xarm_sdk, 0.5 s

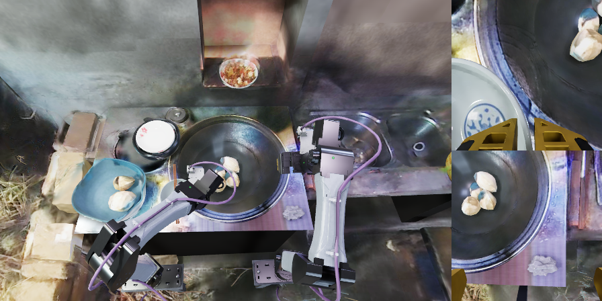R 275 -269 470, 45 1 -89, 0 -100 -2, 93. L 276 87 276, 51 20 -84, 5 -98 -20, 8. Camera -86 -16 1157, 52 -3 -85, -5 -100 1
right.set_servo_cartesian([274.7, -269.0, 469.8, -178.9, -26.7, -0.6])
right.set_gripper_position(849)
left.set_servo_cartesian([275.8, 87.0, 275.6, -166.4, -30.4, -4.1])
left.set_gripper_position(72)

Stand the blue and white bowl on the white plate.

right.set_servo_cartesian([274.4, -269.2, 469.9, -178.9, -26.7, -0.7])
right.set_gripper_position(850)
left.set_servo_cartesian([373.6, 106.3, 363.2, -166.1, -32.5, -14.0])
left.set_gripper_position(0)
